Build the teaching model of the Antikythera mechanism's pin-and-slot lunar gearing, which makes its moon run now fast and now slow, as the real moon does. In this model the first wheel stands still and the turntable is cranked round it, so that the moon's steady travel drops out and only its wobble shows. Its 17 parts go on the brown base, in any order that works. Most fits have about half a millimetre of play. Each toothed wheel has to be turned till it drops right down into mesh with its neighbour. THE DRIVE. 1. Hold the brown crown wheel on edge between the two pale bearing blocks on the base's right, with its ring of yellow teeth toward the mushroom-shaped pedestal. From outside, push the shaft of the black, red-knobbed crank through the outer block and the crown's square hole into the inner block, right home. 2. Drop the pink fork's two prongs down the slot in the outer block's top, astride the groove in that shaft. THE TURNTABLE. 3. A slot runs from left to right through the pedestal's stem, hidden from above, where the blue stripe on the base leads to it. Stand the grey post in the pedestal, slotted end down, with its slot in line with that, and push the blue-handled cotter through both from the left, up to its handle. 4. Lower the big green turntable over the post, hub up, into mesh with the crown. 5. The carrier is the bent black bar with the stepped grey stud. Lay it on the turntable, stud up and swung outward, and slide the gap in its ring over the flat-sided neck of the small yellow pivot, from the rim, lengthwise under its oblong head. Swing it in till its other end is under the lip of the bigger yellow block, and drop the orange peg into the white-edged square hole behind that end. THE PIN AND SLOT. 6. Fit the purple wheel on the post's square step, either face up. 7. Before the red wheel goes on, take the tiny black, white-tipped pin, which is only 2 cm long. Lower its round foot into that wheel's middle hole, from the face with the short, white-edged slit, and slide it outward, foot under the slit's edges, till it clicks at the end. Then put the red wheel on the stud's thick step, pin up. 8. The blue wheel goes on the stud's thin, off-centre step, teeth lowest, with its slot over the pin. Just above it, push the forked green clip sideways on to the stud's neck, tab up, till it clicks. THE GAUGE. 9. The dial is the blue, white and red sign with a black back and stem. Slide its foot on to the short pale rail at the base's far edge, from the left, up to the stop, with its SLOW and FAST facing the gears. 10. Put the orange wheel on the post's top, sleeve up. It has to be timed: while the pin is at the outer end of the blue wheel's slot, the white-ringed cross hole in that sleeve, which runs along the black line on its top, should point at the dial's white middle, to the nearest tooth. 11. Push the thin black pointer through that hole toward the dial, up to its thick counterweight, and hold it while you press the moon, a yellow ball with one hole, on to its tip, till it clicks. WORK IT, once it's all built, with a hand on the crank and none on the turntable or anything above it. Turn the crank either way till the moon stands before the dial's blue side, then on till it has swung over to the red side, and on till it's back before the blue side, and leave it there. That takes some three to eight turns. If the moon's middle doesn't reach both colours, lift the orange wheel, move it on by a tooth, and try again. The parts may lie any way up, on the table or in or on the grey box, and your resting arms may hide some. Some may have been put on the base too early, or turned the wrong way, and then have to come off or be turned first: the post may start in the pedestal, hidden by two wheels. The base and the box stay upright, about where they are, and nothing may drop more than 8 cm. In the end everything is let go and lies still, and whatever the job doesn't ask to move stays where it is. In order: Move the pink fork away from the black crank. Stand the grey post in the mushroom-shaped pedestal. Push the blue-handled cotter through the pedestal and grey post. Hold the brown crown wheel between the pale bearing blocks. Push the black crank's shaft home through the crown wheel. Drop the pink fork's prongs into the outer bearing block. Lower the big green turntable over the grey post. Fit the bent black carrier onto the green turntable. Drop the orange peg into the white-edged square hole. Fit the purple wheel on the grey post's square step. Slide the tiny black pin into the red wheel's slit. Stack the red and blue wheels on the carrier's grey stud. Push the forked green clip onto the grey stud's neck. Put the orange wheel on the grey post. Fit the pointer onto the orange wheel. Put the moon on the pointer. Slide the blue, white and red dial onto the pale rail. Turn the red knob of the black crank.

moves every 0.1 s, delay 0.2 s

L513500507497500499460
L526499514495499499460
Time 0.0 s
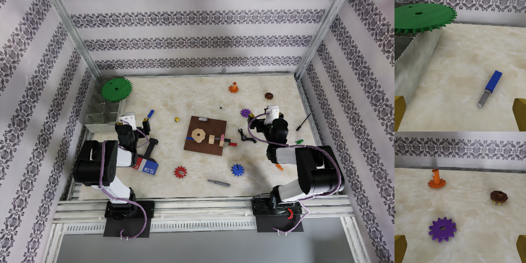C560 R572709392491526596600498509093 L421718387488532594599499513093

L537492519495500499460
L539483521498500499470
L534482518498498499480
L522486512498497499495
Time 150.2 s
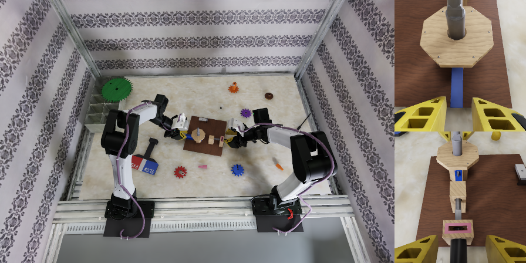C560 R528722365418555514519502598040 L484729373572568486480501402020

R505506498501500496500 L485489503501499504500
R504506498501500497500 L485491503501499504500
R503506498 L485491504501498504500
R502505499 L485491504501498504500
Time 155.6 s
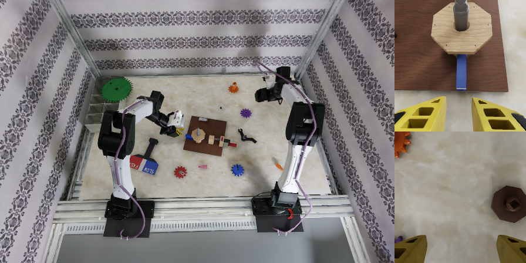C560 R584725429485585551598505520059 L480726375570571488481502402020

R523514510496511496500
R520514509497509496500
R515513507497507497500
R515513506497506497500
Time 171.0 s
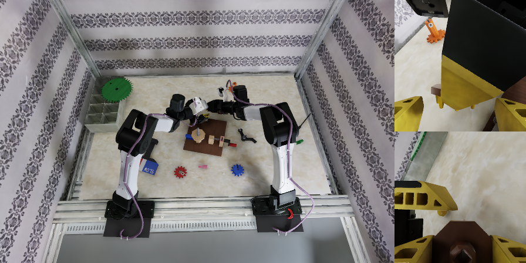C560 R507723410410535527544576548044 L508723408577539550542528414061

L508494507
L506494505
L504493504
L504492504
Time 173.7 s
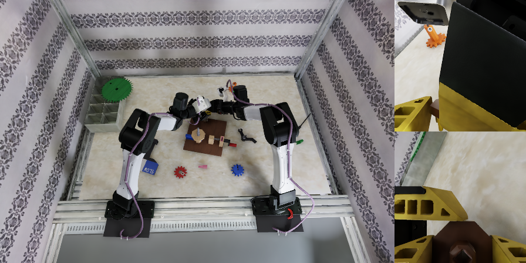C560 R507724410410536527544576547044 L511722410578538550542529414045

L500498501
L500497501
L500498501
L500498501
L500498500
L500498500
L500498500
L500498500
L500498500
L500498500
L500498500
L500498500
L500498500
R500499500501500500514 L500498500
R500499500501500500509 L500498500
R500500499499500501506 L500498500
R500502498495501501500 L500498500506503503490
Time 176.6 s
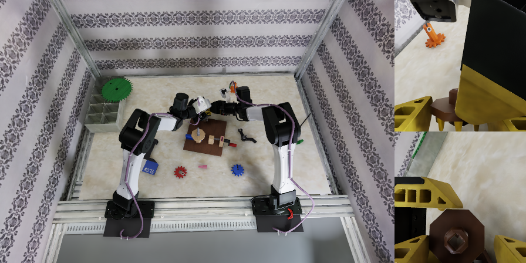C560 R511724408409535525542577548054 L512723409578538550541529414044

R519489497501502498500 L500498501
R518489498502503498500 L500498501
R515489499502503499500 L500498501
R511488500503502499500 L500498501
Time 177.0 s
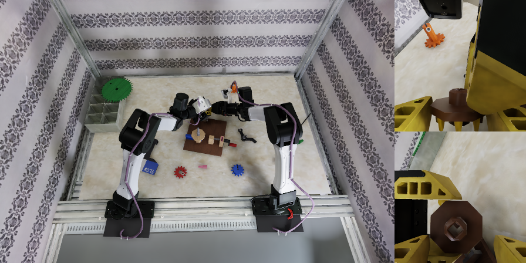C560 R513724407410536524543578546054 L512723409578538550541528413044

R509487501504502499500 L500498501
R508487501504502499500 L500498501
R508487501504502499500 L500498501
R507488502504501499500
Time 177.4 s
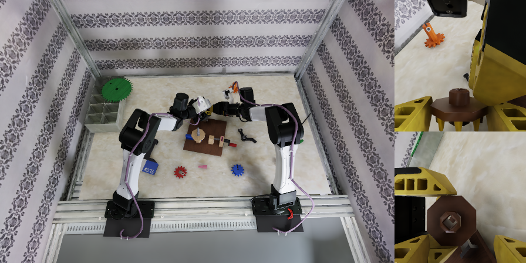C560 R515724406410536524543578546054 L512722409578538550542528414044

R506492503503501499500
R503498502
hold
hold
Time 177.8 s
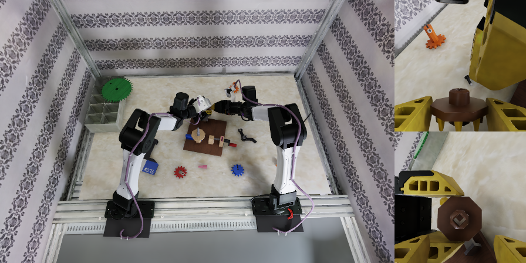C560 R516721407410535526544576548054 L512722410578538550542528414044

hold
hold
R504501495506498495477
R509502488512495491477
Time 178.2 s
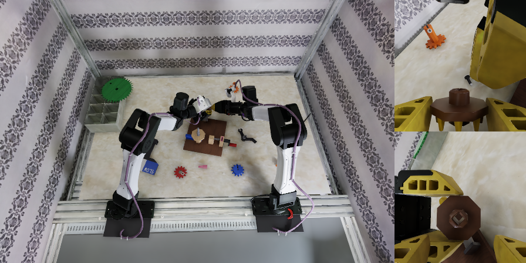C560 R516721407410535526544576548048 L512722410578538550542528414044

R514500479516493488488 L499490494501500504490
R518498475519491486500 L499479488502500508490
R518498475518491487500 L501469481504501510490
R516501477516491488500 L502467476504502510490
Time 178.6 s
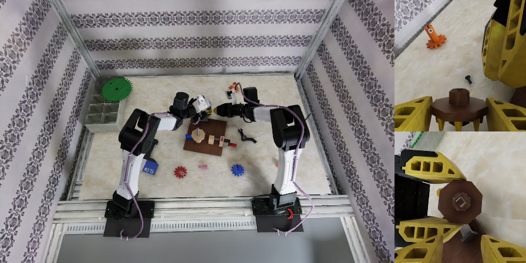C560 R519721402412540525547565559032 L511719410577539551543529414044

R514504477514491488500 L504475471503504511490
R514507476512491489500 L501487467500504513490
R514506475511491489500 L498493466499503514490
R513505475511491490500 L496494465499503515490
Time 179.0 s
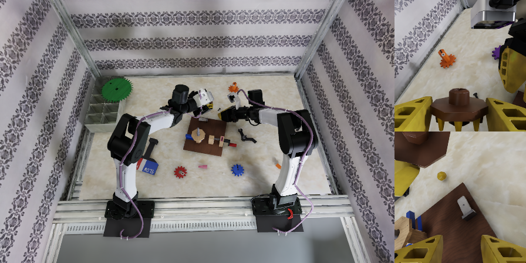C560 R524719395414545524547549573032 L513699404576537553539539417044

R513505474511490490500 L494496463500503515490
R513505473511489490500 L492498461501504516490
R513506473510490491500 L490501461501504517490
R513507469511489490500 L492507457503505519490
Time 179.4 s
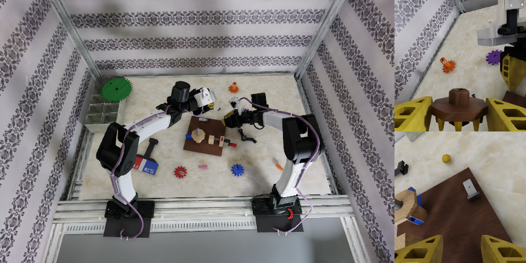C560 R528719387416550522543535583032 L512687395574541554534547418044

R513508466511487490500 L494512454505506521490
R511507471509489491500 L496520460504505520490
R512508469510487491500 L502534467506506520490
R514510463511486491500 L506547474509506521490
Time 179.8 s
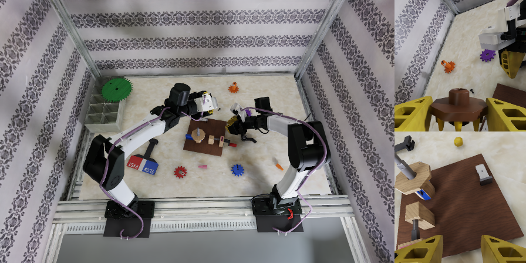C560 R531719379418554520535520591032 L512680382572545553523557421044

R513511463509487492500 L510561479508506522490
R511510467507488493500 L512563483508506520490
R508509473506490494500 L514559491509506517490
R506508480503493496500 L511550498506504513490
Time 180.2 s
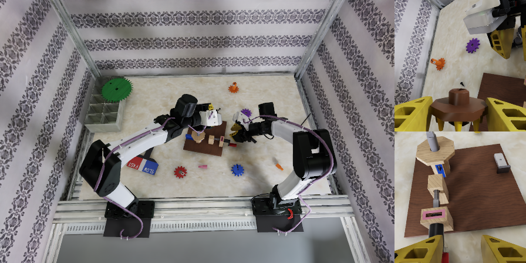C560 R535720369420558517525505597032 L515689373567553552507565425044

R504510485500496497500 L510551497505504512490
R503511490498497498500 L509547495504504510490
R503512490497499499500 L510547493504504510490
R503512491496499500500 L510547493503504510490
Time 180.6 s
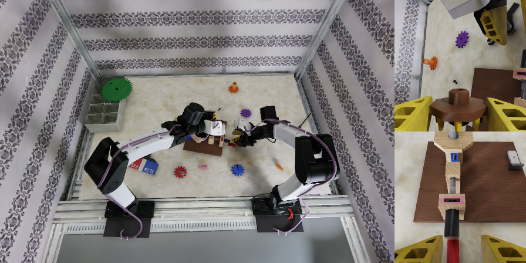C560 R536722365422560516519499598032 L518698371563556553498570429044

R502511491496500500500 L507542494502503509490
R501507495497500500500 L505539495502503507490
R501507495496500500500 L504536495501503507490
R500505497497500500500 L504536494500503507490
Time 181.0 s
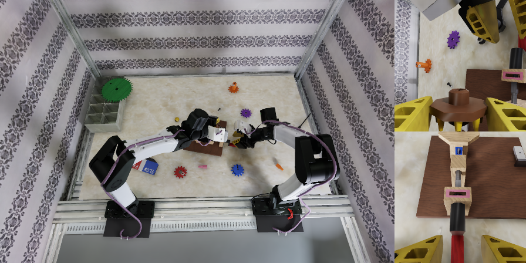C560 R537724364422561514518499598032 L520704369562558553493572431044

R500505497497500500500 L504537493500503507490
R500505497496501500500 L503537493499503507490
R500505497496501500500 L502538493499503507490
R500505497497501501500 L502537494499502506490
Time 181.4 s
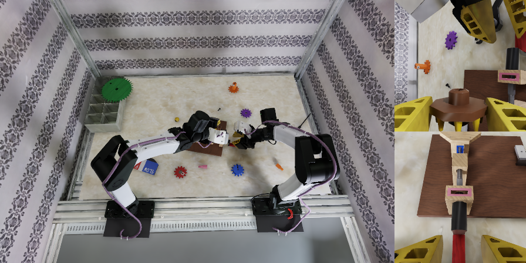C560 R537724364422561515517499598032 L521706369562558553490572432044

R500505497497500500500 L502534494499502506490
R500504498497500500500 L502532495499502506490
R500502500 L501529496499502505490
L501529496499502505490
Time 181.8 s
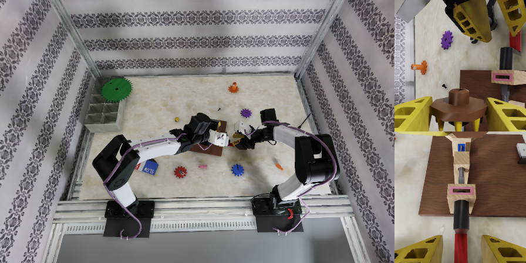C560 R537724363422561514517500598032 L521708368561559553489572432044

L501529496499502505490
R500498501 L500529496498502505490
R500498501 L500526496498501505490
R500498502 L500515497499501503490
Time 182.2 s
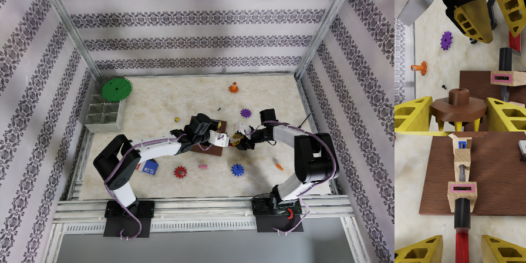C560 R537725363422561513517501598032 L521711368561560552487572432044

R500498502 L501504499
R500498502
R500498503
R500498502
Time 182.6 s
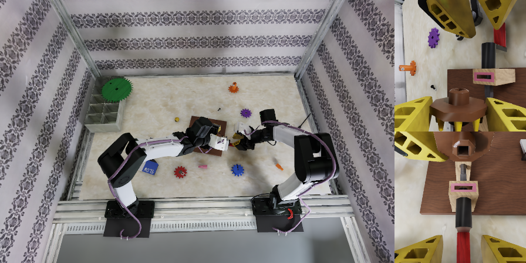C560 R537725363422561513517501598032 L522715367560562551485571432044

R499498502
hold
hold
hold
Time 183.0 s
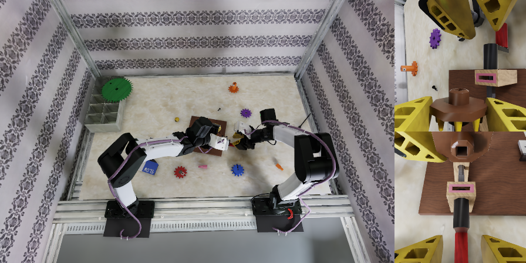C560 R537725363422561513518501598032 L522715367560562551485571432044

hold
R493502502501501501500
R488503504
R486505504
R486508502
R489510500
R491511500
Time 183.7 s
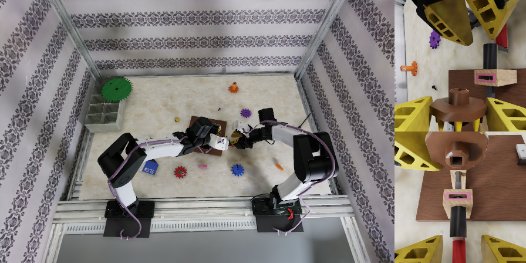C560 R534725365421560514518502598032 L522715367560562551485571432044

R492512498
R492514497501500499500
R492514496
R493513496500499498500
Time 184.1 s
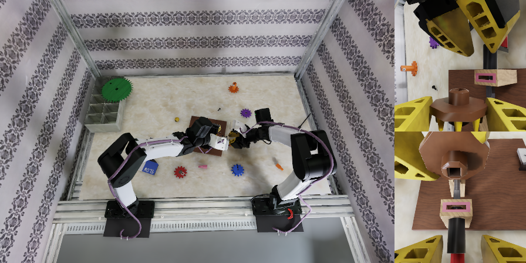C560 R532726365421559514519502598032 L522715367560562551485571432044

R495510496
R498508497
R499506498
R499505498
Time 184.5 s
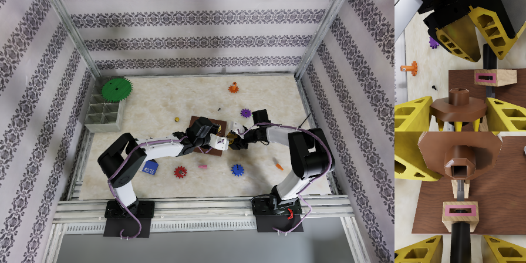C560 R531728365421560513518503598032 L522715367560562551485571432044

R499505498
R499505497
R499505497
R500504498
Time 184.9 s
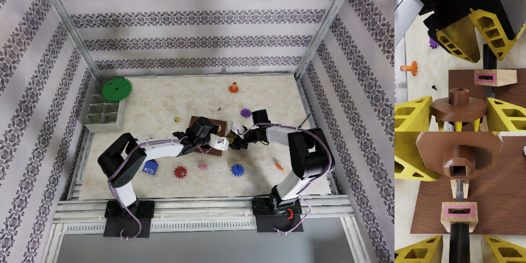C560 R530728364422561513518501598032 L522715367560562551485571432044

hold
hold
hold
hold
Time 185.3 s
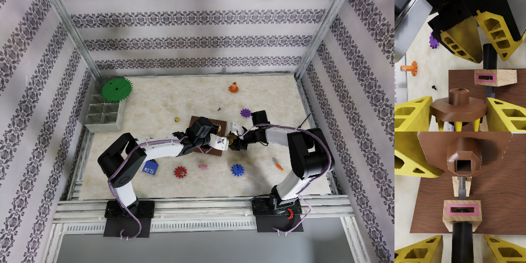C560 R530729364422561514518501598032 L522715367560562551485571432044

R500500499500500500481
R500500499500500500481
R500500500500500500490
hold
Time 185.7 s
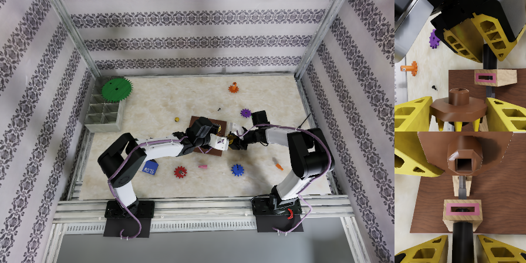C560 R530729364422561514518501598016 L522715367560562551485571432044

R500500500500500500492
R500500500500500500492
R500500500500500500493
hold
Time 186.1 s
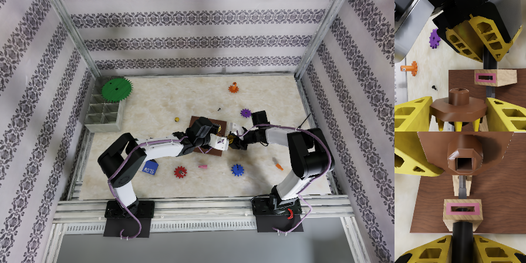C560 R530729364422561514518501598015 L522715367560562551485571432044

hold
R504500499
R507500498500500501490
R507500498
R508500496
R511500495
R511500495
